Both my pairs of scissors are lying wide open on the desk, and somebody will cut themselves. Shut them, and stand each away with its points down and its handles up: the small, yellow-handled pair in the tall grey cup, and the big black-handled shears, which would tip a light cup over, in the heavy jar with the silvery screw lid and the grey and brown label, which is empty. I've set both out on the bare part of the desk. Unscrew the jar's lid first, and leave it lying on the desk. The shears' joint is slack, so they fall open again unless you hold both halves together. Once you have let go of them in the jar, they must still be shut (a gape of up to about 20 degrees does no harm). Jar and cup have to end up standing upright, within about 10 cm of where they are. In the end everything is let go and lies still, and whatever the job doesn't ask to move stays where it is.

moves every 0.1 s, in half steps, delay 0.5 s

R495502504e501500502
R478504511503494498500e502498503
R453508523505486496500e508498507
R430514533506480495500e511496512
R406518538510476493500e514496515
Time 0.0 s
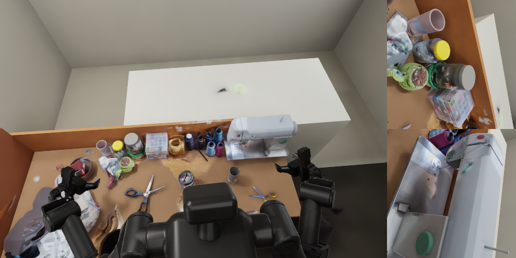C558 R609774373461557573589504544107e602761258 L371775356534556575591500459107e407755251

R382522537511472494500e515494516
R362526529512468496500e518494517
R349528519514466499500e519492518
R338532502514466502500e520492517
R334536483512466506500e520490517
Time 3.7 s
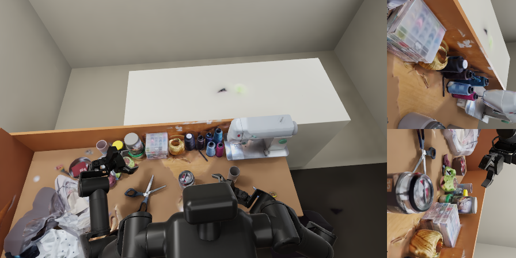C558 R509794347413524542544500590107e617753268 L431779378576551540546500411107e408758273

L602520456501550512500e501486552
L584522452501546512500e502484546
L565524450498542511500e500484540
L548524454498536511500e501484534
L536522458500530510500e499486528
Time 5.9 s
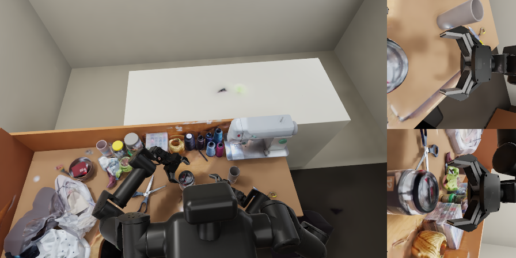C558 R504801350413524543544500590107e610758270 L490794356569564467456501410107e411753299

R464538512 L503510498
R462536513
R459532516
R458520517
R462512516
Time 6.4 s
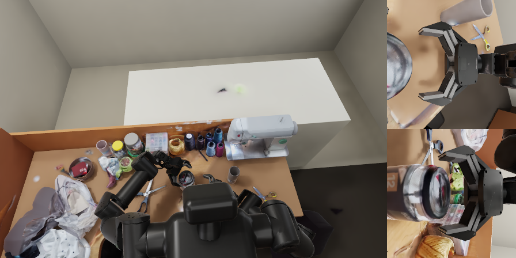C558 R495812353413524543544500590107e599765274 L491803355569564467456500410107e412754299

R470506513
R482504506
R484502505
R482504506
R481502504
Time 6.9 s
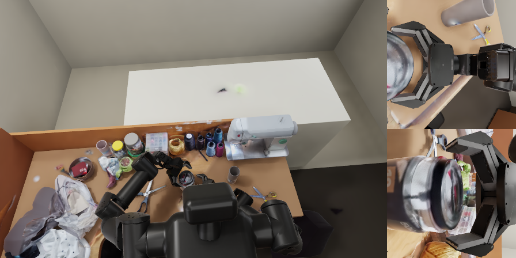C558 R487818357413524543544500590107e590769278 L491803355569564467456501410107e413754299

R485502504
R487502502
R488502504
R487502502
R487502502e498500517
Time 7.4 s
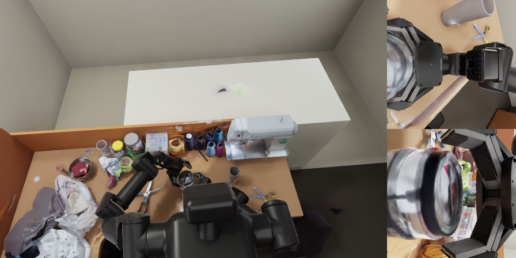C558 R483819359413524543544500590107e586770280 L491803355569564467456501410107e413755299

R490500500e503498518
R496500501500498500460 L500500500500500500489
R497500500500498500460 L500500500500500500489
R499500498500500500460 L500500500500500500491
R499498498500500500460
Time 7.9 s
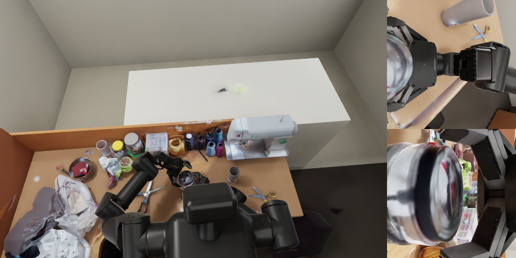C558 R480820360413524543544500590107e584771282 L491803355569564467456501410107e413755299

R499500498500500500460
R499498498500500500460
hold
L500500500500500500460
L500500500500500500460
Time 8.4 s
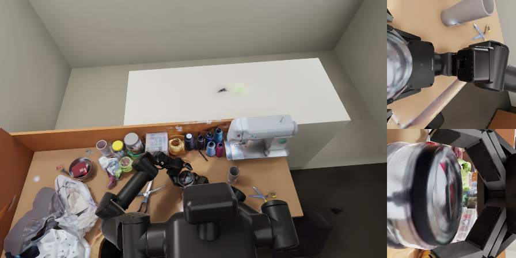C558 R480820360413524543544500590086e585770284 L491803355569564467456501410096e413755299

L500500500500500500460
L499502498498500501460
L500500500498500501460
L500500500500500500460
hold
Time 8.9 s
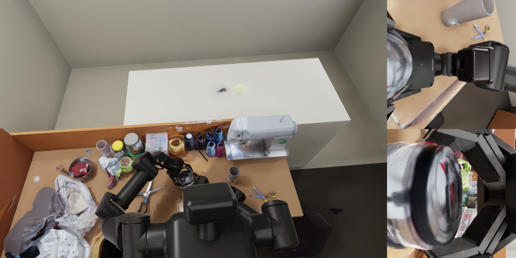C558 R480820360413525543544500590086e585770284 L491803355569564467456501410085e413755299

hold
hold
hold
hold
hold
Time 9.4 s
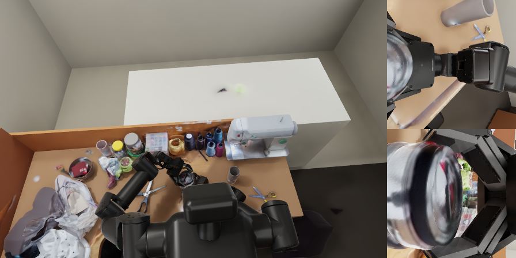C558 R480820360413525543544500590086e585770284 L491803355569564467456500410085e412755297

L500500503500484500490
L501500504500468500490
L501500504500460500490
L501500504500460500490
L500500503500462500490
L498500504500462500490
L498500504500462500490
L498500504500462500490
L498500504500462500490
L498500504500460500490
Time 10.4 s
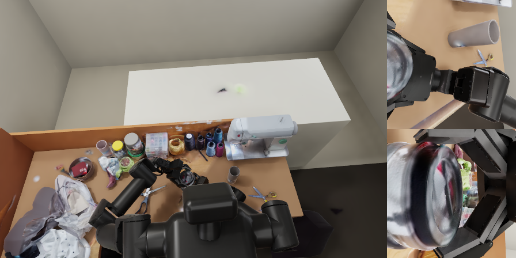C558 R480820360413525543544500590086e585770284 L492803357576564493490501400085e408755287

L497502502499460498490
L497502502499462498490
L497500502498462501490
L497502502498460501490
L497500502499460498490
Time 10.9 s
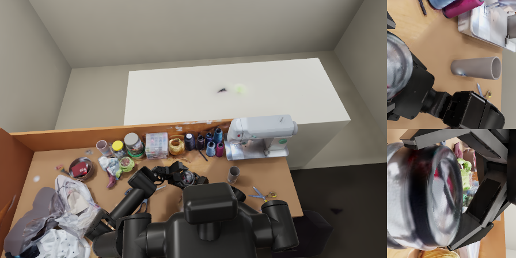C558 R480820360413525543544500590086e585770284 L492803358575564517522501402085e407757277

L497500502499462498490
L496502501499462498490
L496502501499462498490
L496502501499462498490
L496502501499460498490
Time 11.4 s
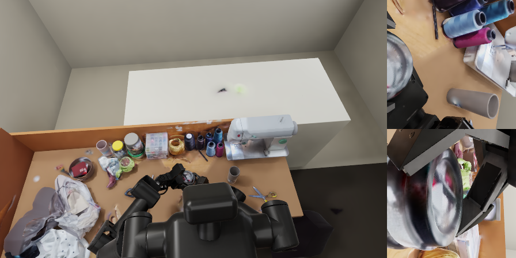C558 R480820360413525543544500590086e585770284 L491803360563564544557501418085e415762265

L496502501499460498490
L496502501497462500490
L497494500497478500490
L500486497499494498490
L500466500
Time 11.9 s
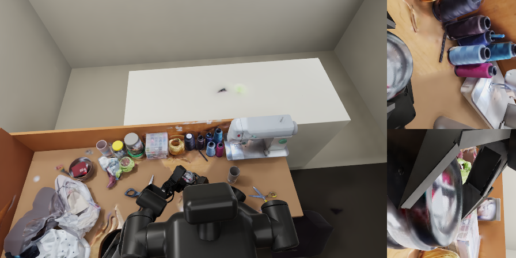C558 R480820360413525543544500590086e585770284 L490803361546564562579501439085e426767256

L500452500
R502502503 L502464503
R502502503 L502484503
R502502503 L500496503
R502502503 L498496501e491500504
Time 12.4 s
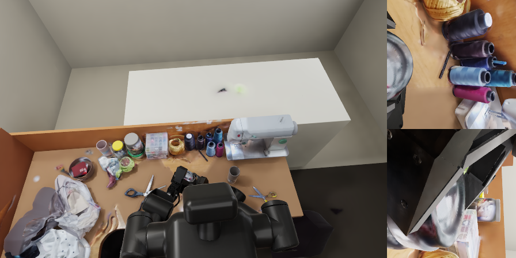C558 R480820360413524542543500590086e585770283 L489801361535565568588501453085e437770251

L498496501e491500504
L495498504
L497498502
hold
hold
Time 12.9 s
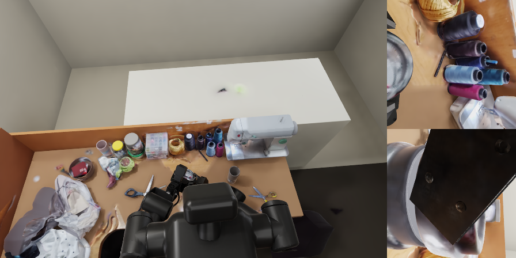C558 R480820360413524542544500590086e585770283 L490797360536564567588499453085e437770252

hold
hold
hold
hold
R500500500500500500521 L494498472
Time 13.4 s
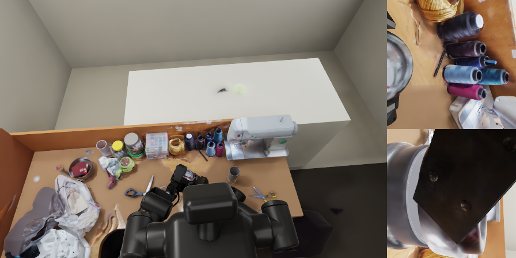C558 R480820360413524542544500590086e585770283 L489796361536564568588500453085e437770253

R500500500500500500521 L488498441
R500500500500500500519 L487502430
R500500497500498500507 L487504427
L486502425
L487504427
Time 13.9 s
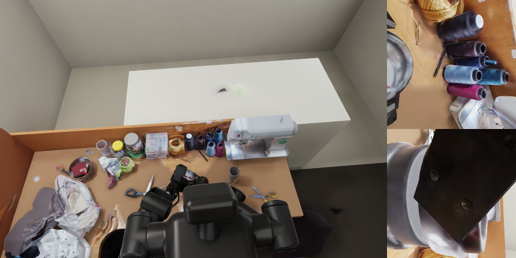C558 R480820360413524543544500590086e585770284 L489795360536564568588500453085e435769249

R511498494 L487514430
R522494489 L486526428
R522492486 L488532431
R522494483 L491552449
R524492485 L493570465
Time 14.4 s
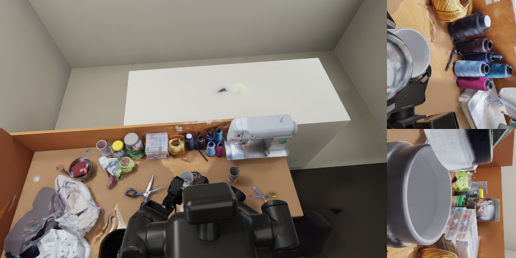C558 R480819360413524542544500590106e585770283 L486795343536563568588500453085e430760233

R525494486e531490494 L494572472
R523492487e529490495 L496572478
R524492485 L500574483
R522490486 L499574486
R522492486 L500560490
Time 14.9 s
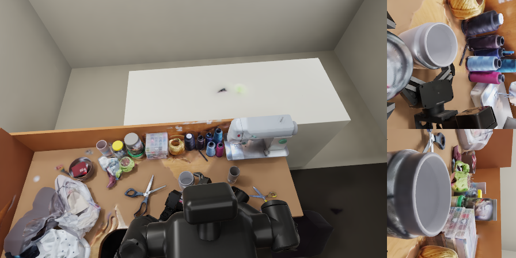C558 R486817358413524542544500590106e591769281 L483805331536563569588500453085e425749221

R520492487 L502548493
R517496490 L504540495
R514496492 L504532495
R511496494 L504522495
R506498495 L505518496
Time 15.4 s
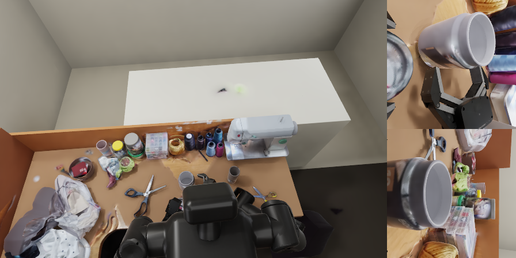C558 R491815355412524542543500590106e596767280 L482820328536564568588500453085e425749221

L506516498
L505516496
L505514496
L503512498
L504512499
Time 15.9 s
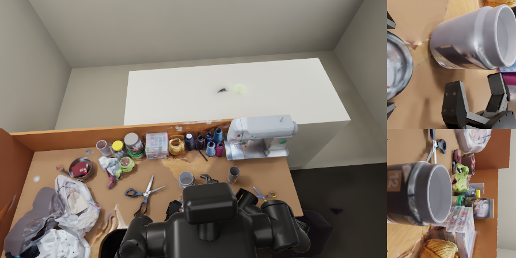C558 R494814354413524542543500590106e599765278 L482826327536564568588500453085e426751223

L506512498
L505508496
L505504496
L503502498
L503502498
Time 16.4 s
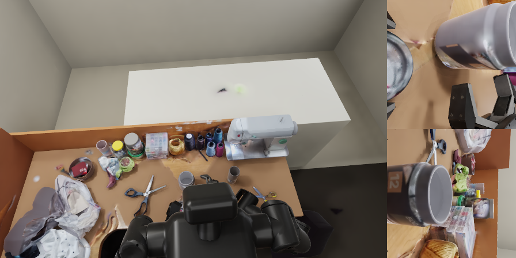C558 R494814353413524542543500590106e599765278 L482830327535564568588501453085e427752223

L503500498
L503500498
L503500498
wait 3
L502500499500500500516
L502500499500500500516
L500500500500500500514
L500500500500500500505
hold
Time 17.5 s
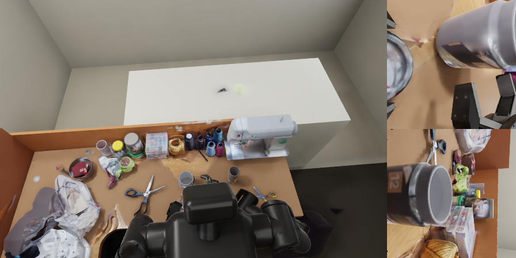C558 R494814353413524542543500590106e600765278 L482830327536564568588500453085e427752224

hold
hold
L500498500500500500507
L500494500500500500507
L500474500500500500505
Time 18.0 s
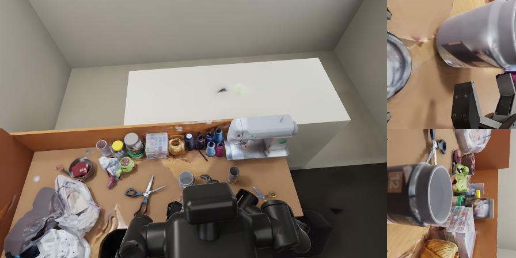C558 R494814353413524542543500590106e600765278 L482830327536564568588500453100e427752223

L497456500
L497430502
L496414501
L497442502
L497480502
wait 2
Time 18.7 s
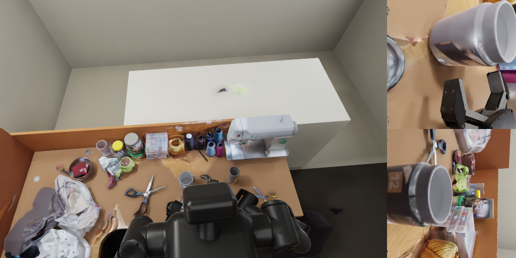C558 R494814353413524542543500590106e600765278 L483822327536564567588500453106e426750222

hold
R526496488498502497500
R552492473497502492500
R567492462496500491500
R539494475
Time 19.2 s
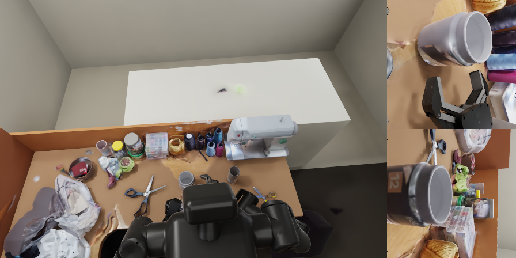C558 R494814353413524542543500590106e601764277 L483815327536564568588500453106e425747220

R540496477498500494500
R553492470497502492500
R568494464494502489500
R539496475495500494500
R539496475496500495500
R553492470495500494500
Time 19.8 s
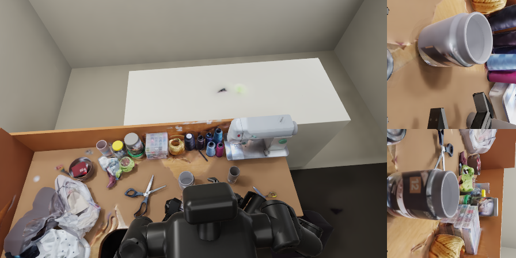C558 R505812347414529542544500590106e611757273 L483815327536564568588500453106e425747220

R566494465494500489500
R540496480498500494500
R541498481497500492500
R559498478494502489500
R572500476493500488500
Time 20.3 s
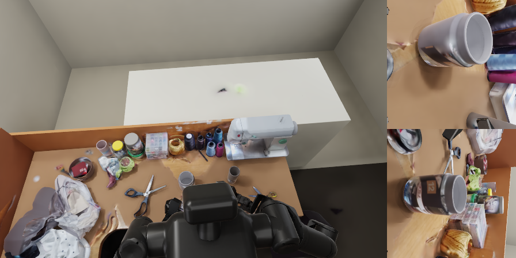C558 R519810340417537542545501589106e622748271 L483815327536564568588500453106e425747220

R542502483495500494500
R546506491496500491500
R560506493493502488500
R576510495494502485500
R545506493496500491500
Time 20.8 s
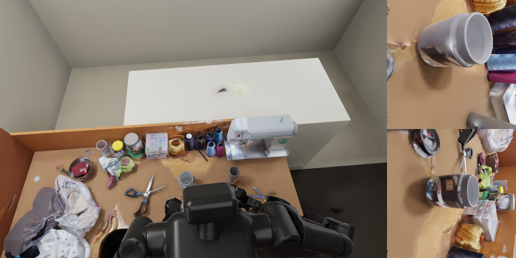C558 R533809335421545541546501589106e631734271 L483815327536564568588500453106e425747220

R546512501494500489500
R559516508492502486500
R575520513493502480500
R548516507496500488500
R546516508494500489500
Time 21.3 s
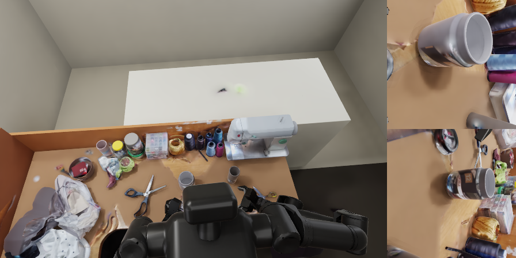C558 R546810334425553540547500588106e637722276 L483815327536564568588500453106e425747220

R558520514492502486500
R573524520491502482500
R545516513496500488500
R544518515497500490500
R554522515496500491500
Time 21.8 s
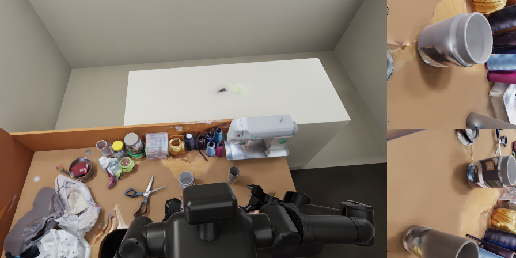C558 R559814336432563537549501587106e640713281 L482815327536564568588500453106e425747220

R560524520496500491500
R541516514498500494500
R530514513
R527516509
R527516509
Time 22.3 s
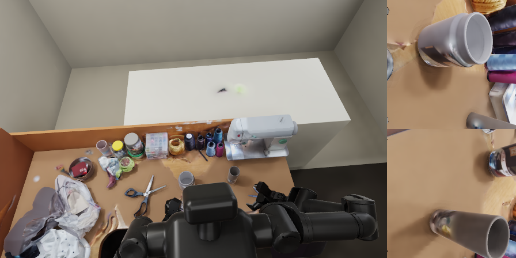C558 R574820339440573533549501587106e640710284 L482815327536564568588500453106e425747220

R523512510
R519510508
R513508508
R512506506
R509504506
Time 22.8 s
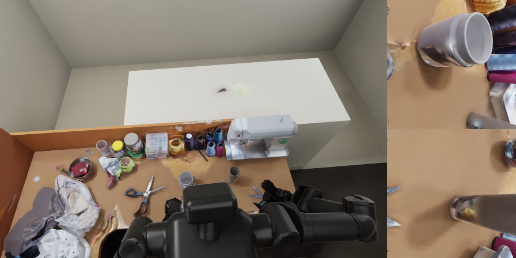C558 R581823341441574533549500587106e640711284 L482815327536564568588500453106e425747220

R511506504
R509506506
R509506506
R505502504
R502500503
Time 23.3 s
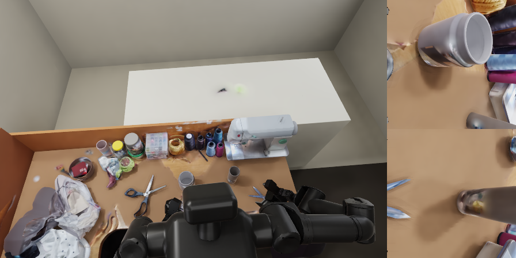C558 R584825342441574533550500587106e640714282 L482815327536564568588500453106e425747220

hold
hold
R498502504500500497476
R494504505500502497476
R489502506500502500481
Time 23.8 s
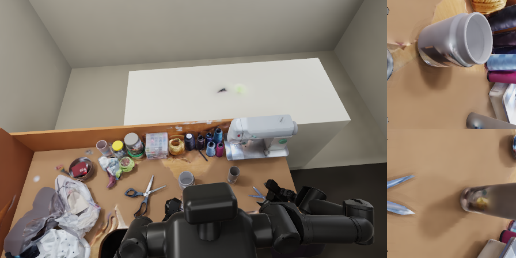C558 R585826342441574533550500587106e639715282 L482815327536564568588500453106e425747220

R491500504501500502495
R492500506
R489504506
R492504506
R494502505
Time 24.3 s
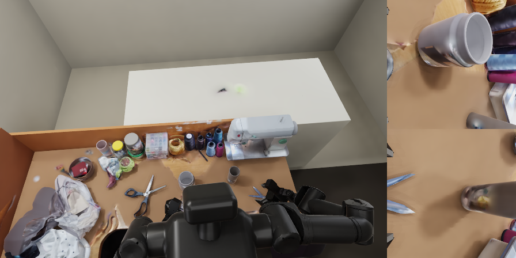C558 R585827343443575534550500586082e639715281 L482815327536564568588500453106e425747220

R495506504
R492508503
R494510502
R496508501499502498500
R498508501
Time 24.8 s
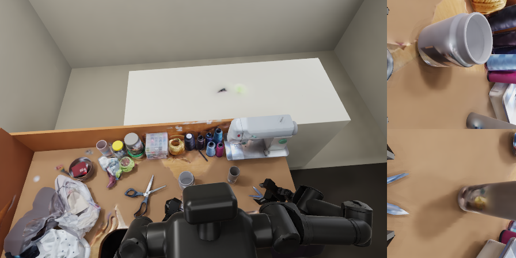C558 R583827344442574534550499587082e639718280 L482815327536564568588500453106e425747220

R497508502
R497510500
R500510500
R500508500
R500508500
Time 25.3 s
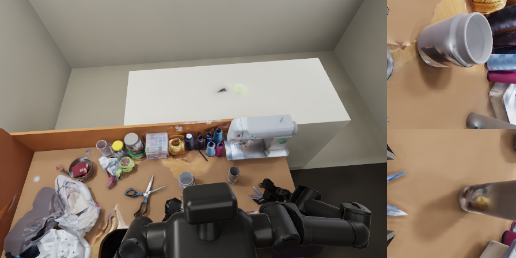C558 R582829345443575534551499586082e638720279 L482815327536564568588500453106e425747220

R500510497
R502510499
R500508500
R500508500
R500510497
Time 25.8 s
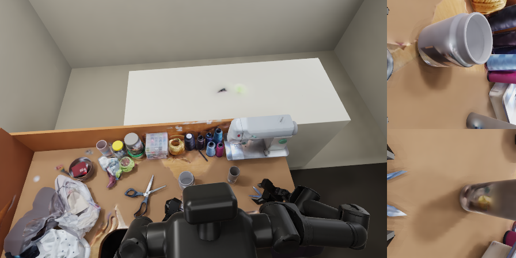C558 R582831345443575534551499586082e637723279 L482815327536564568588500453106e425747220

R500500500
R500500500500500500500
hold
hold
R502496496500500500479
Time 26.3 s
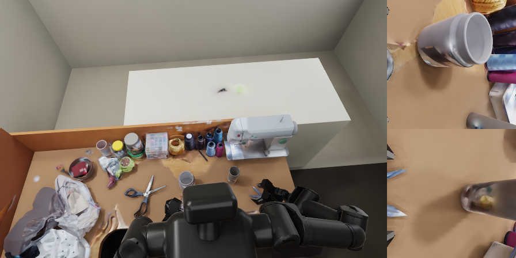C558 R581832346442574535551499586083e637724278 L482815327536564568588500453106e425747220

R505490494500500500479
R508490494500500500462
R510492493500500500474
R506492495500500500461
R506494495499500498474
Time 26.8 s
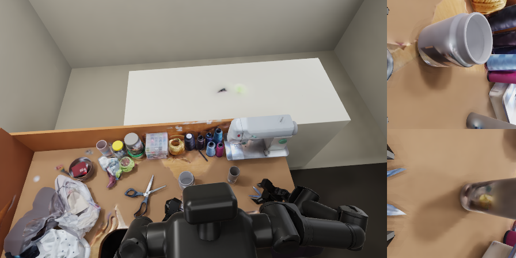C558 R581832346442574535551499586078e637724278 L482815327536564568588500453106e425747220

R503496498500500500475
R500500497498500501487
R500500497498500501492
hold
R508502497500500500540
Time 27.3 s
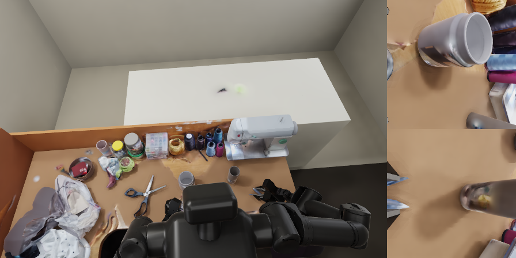C558 R583829345443574535551499586022e638720279 L482815327536564568588500453106e425747220

R515502494500498500540
R537510479499492498540
R554516472499490498540
R557520469499492498540
R546516475499494498537
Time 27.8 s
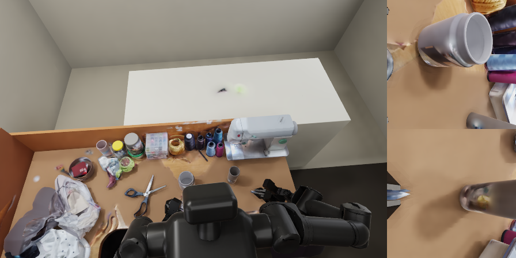C558 R584829345442574535550499586021e638720279 L482815327536564568588500453106e425747220

R536512478500494500522
R528508481500496500509
R524508485499496498500
R518506487
R516504491
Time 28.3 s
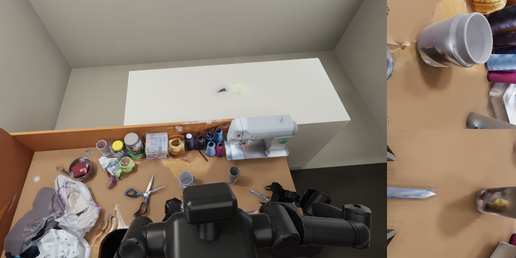C558 R594831339440574530544499590092e638720279 L482815327536564568588500453106e425747220

R511504492
R510506490498498501500
R508504491
R511504494
R509502496500498500500
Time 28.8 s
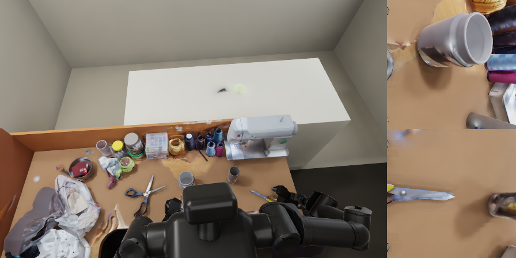C558 R600833337439574529541498591102e638720278 L482815327536564568588500453106e425747220

R505502496
hold
hold
hold
hold
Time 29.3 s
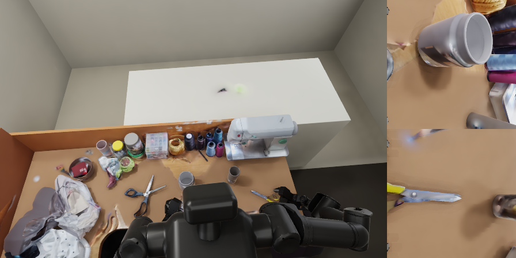C558 R602833335439574527540500592102e638721277 L482815327536564568588500453106e425747220

R506496498500498500486
R510494497500498500486
R515496496502500499489
R514494495500500500485
R514492495499500498487
R512492496499500498476
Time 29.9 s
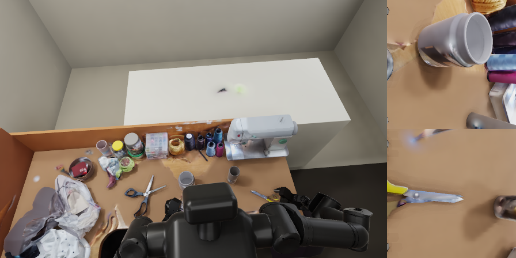C558 R602833335438574527540499592099e638721277 L482815327536564568588500453106e425747220

R508492497500500500483
R503496498500500500472
R502500499500502500477
R502500499500502500477
R502500499500500500477
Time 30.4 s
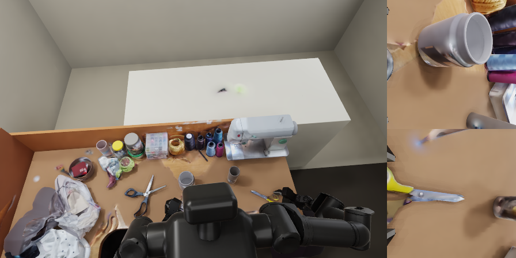C558 R605831334438574527539499592073e638719278 L482815327536564568588500453106e425747220

hold
hold
hold
hold
hold
